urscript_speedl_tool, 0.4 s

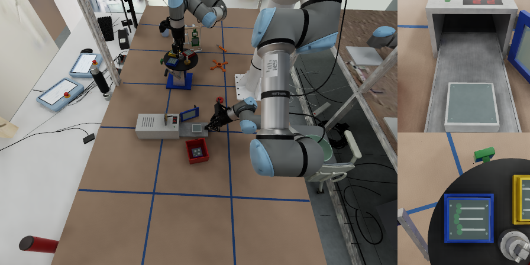R -108 766 1090, 0 100 0, 32 0 95, 67. L 67 1009 708, -71 71 0, 0 0 100, 9. Camera 1048, 1 83 55, 100 -1 0

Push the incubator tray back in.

speedl(in_tool([0.000, 0.000, 0.000, 0.00, 0.00, 0.00]), a=5) # right
rq_move(60) # right
speedl(in_tool([0.035, 0.000, 0.035, 0.00, 0.00, 0.00]), a=5) # left
rq_move(255) # left
